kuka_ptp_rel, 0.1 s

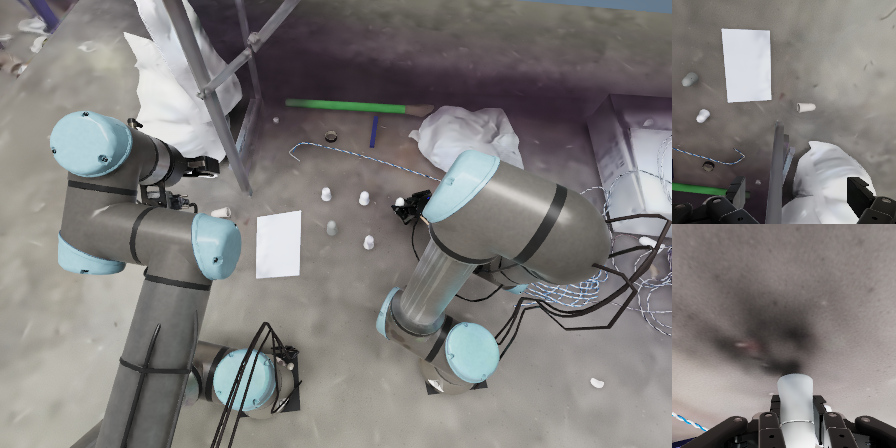R joints 52 -78 150 -173 -45 -73, 470 -197 42, 55 48 -69, -65 76 1, 29. L joints 72 -127 111 -103 -81 -14, 374 304 428, 50 1 -87, 1 100 1, 88. Camera -86 40 1007, 47 -3 -88, -11 -99 -2

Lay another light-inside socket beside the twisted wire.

R: PTP_REL {A1 2.76, A2 -1.54, A3 -2.53, A4 4.43, A5 -4.52, A6 2.28}
R: GRIP(0.0)
